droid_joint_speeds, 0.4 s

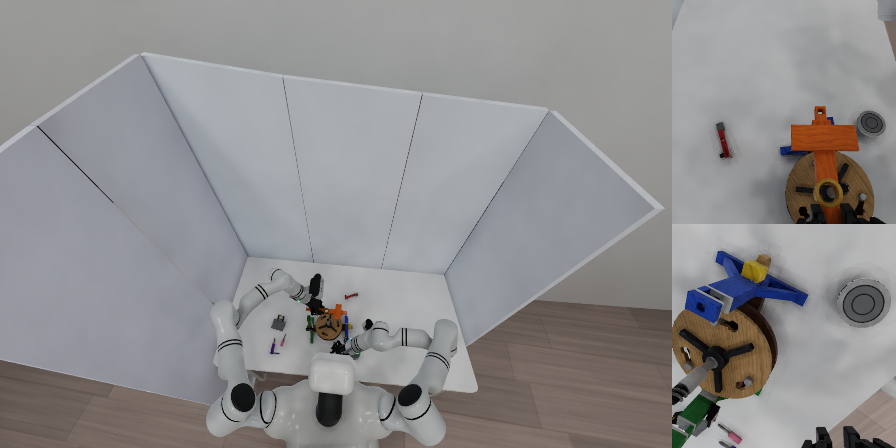R joints 48 81 -148 -111 -112 -47 -45, 212 -5 124, -2 52 -86, -86 -44 -25, 19. L joints -66 -82 129 64 80 71 235, 383 53 193, -3 -42 -91, -100 6 1, 20. Camera -51 -41 1334, 63 2 -77, 2 -100 -2

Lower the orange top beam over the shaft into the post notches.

[0.00, 0.00, 0.00, 0.00, 0.00, 0.00, 0.00, 0.70, 0.01, -0.10, -0.06, -0.17, -0.07, 0.12, 0.49, 1.00]
